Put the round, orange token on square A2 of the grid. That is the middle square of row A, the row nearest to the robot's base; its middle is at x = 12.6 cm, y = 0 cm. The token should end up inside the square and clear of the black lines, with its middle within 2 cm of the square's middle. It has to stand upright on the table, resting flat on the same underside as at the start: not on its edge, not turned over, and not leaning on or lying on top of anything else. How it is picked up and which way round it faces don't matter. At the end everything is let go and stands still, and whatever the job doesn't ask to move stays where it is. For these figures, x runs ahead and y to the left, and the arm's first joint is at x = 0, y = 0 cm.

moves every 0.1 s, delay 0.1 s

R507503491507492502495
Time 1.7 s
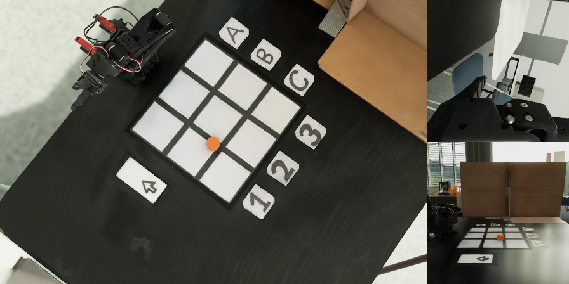C577 R421811339434533433512593534115

R513502483513485504495
R525504473520473508487
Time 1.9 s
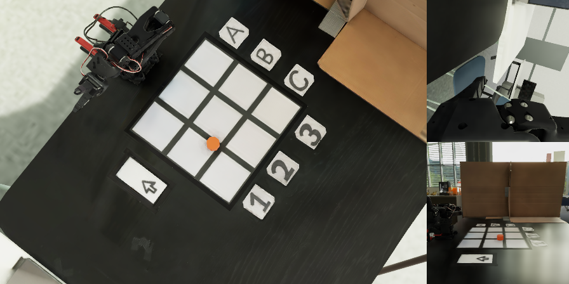C577 R423813336438538431509590542113

R535505466524464512489
R541506468522460514484
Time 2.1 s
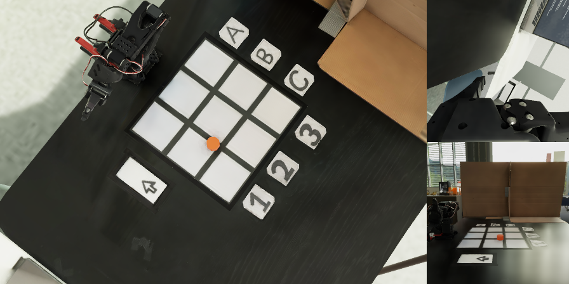C577 R430816330453548425491581558105

R544505471520460515489
R548504476518459515485
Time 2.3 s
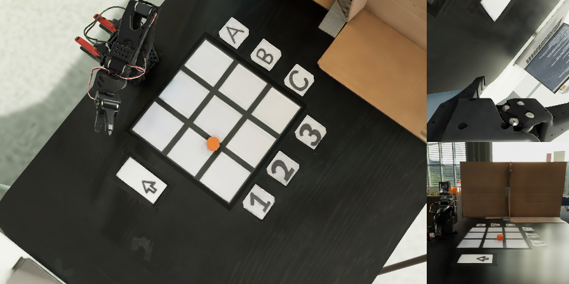C577 R439818324472557423463568564096

R550505481517458516490
R552507488516458517485
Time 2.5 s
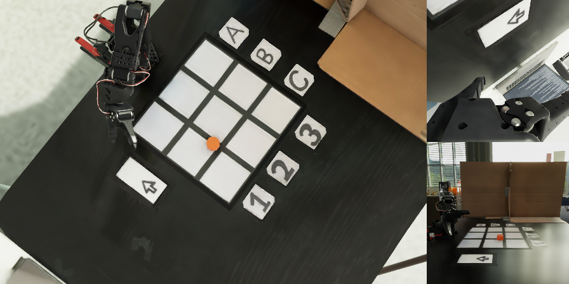C577 R450819319489565425436554555087

R552506492513457517490
R551506498512457518485
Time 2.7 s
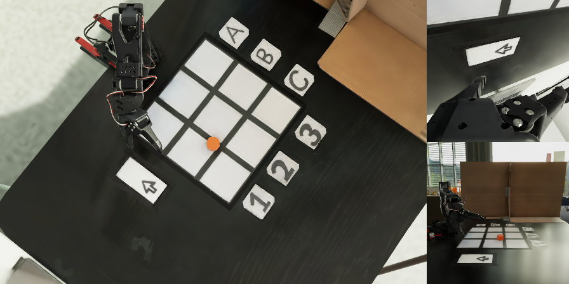C577 R462821317504573432415538536078

R551507502511457518490
R548507506509457517484
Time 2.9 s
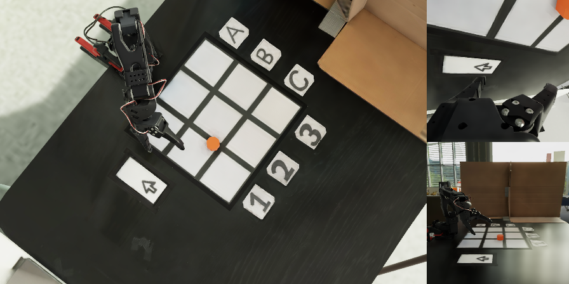C577 R473823318514581443403523508070

R546508510508456518489
R542508513508456518494
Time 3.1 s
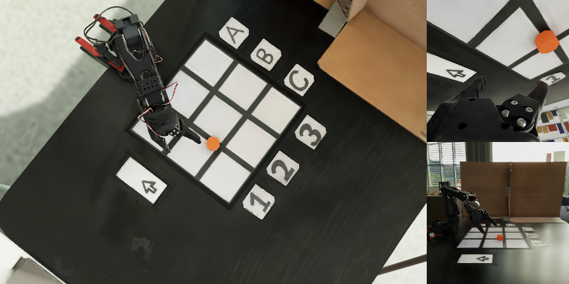C577 R483825320520587455404510475060

R539508514508457517500
R528506509506467513500
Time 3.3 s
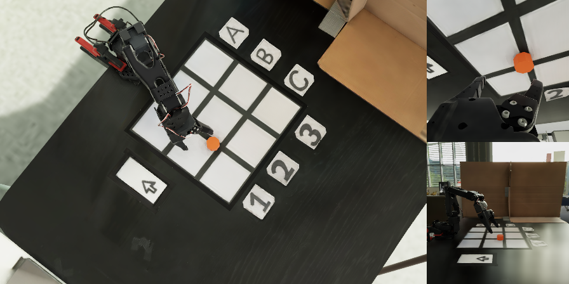C577 R492828323521593468417500444057

R517504505504478508500
R508501502501490504500
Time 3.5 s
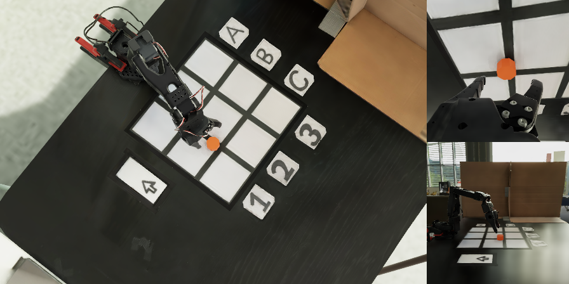C577 R497829325518596477432496427057

R503499499
R500498498
